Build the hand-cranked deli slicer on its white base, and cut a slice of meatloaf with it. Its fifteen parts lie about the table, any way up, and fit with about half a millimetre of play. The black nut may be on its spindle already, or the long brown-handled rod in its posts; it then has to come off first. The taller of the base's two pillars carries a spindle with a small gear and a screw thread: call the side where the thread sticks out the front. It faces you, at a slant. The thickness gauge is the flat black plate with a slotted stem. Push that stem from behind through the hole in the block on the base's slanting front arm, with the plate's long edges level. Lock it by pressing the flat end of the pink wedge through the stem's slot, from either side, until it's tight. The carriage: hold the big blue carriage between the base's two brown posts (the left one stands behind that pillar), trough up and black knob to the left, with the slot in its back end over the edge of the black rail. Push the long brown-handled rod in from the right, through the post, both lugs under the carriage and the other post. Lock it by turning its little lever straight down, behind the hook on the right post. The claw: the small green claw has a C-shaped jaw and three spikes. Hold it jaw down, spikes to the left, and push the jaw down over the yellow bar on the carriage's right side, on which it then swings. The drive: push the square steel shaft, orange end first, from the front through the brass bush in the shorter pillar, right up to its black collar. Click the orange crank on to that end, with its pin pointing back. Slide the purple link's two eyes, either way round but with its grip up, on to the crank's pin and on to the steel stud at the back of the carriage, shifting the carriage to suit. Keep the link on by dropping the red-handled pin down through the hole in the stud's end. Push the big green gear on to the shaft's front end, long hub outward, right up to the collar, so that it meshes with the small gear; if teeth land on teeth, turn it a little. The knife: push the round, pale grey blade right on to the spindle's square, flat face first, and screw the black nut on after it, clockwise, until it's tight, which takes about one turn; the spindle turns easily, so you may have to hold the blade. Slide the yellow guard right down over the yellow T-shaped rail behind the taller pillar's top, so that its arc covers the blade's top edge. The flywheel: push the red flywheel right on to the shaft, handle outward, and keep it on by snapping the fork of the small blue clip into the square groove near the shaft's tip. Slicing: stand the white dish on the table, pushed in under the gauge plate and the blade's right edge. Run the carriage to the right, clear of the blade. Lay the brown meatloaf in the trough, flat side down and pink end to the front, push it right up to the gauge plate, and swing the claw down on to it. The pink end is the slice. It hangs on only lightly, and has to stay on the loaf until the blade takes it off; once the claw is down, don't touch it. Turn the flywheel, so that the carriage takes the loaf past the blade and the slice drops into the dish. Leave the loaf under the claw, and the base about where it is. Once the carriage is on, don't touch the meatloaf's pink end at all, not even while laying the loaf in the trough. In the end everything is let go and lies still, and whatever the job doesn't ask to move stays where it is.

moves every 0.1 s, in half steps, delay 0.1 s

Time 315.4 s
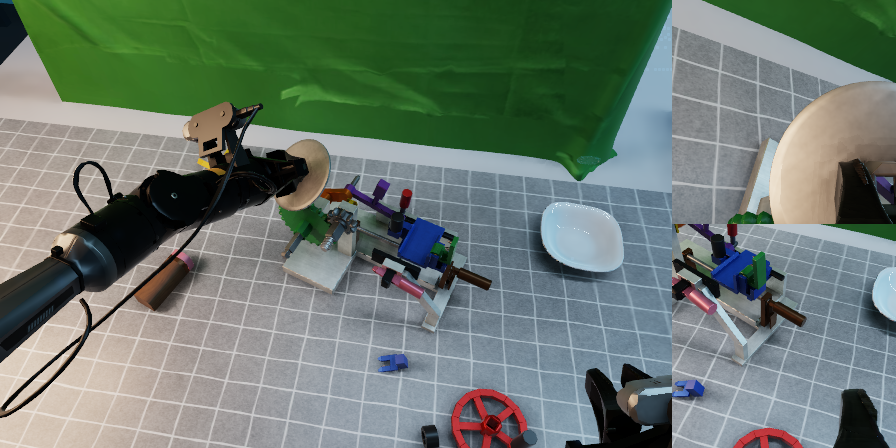C555 R563605286498553585599491508022 L491615360552546572576437486026

R502496502 L541404446495440416490
R502496500 L515426436488438417490
R500496500 L497444427482436420490
R500496500 L480474418475434425490
R500496500 L466498412472434430490
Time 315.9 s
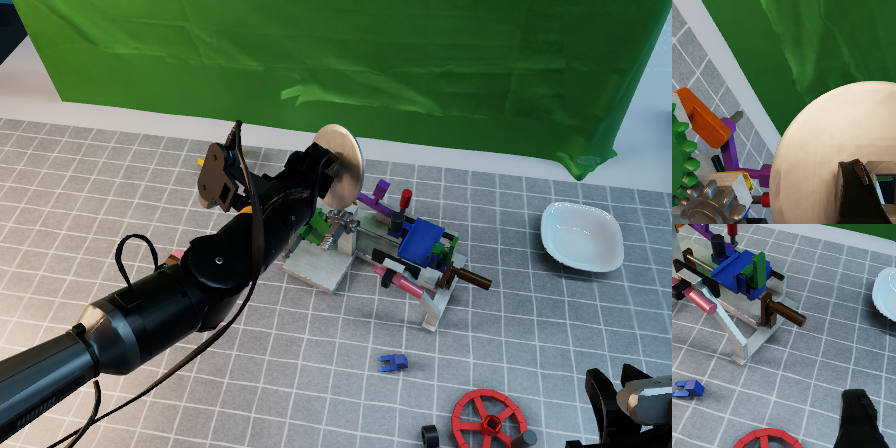C555 R563605286498553585599491509022 L498605348540530587537408515026

R500496500 L463538425473436438490
R500496502 L463570439476436443490
R502496502 L473586460485444450490
R502496500 L483592473494452456490
R500496500 L490584477503462461490
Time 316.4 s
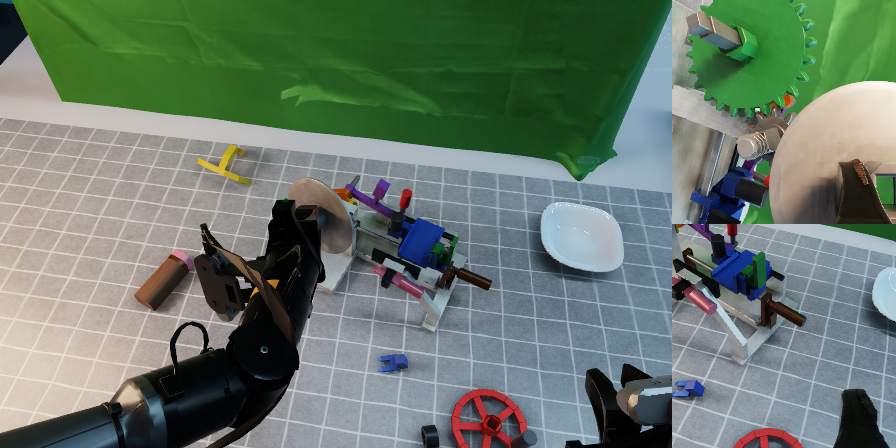C555 R563605286498553585599491509022 L493617335515536592486408538026

R500496502 L497566480510468464490
R500496500 L501546482515476467490
R500496500 L501532484515482471490
R500496500 L505518493514488477490
R500496502 L509506503513492483490
